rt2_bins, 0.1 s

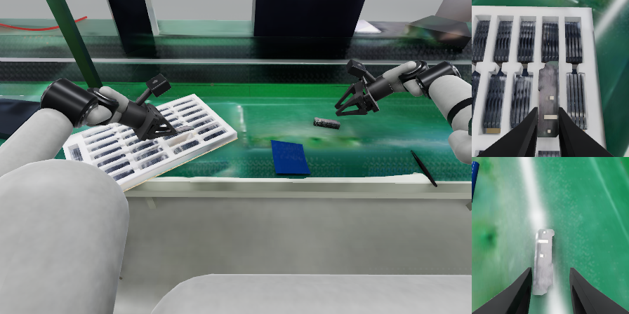R 656 -254 60, 16 68 -71, 98 -21 1, 34. L 541 230 71, 40 -57 -71, -81 -58 1, 18. Base. Camera 64 59 457, 70 0 -72, 0 -100 1

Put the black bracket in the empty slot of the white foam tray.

0 127 127 124 128 129 128 156 128 128 127 128 128 128 217 128 128 128
